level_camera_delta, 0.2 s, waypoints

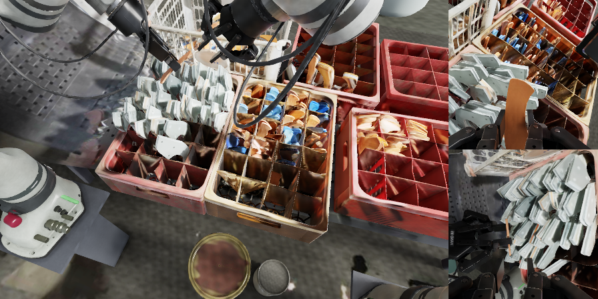R -33 348 470, -63 75 21, 69 66 -29, 32. L -125 419 517, 62 77 -18, 22 -38 -90, 30. Camera 718, 0 85 53, 100 0 0

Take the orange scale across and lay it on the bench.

R493497486494511493499 L471501510500495509470
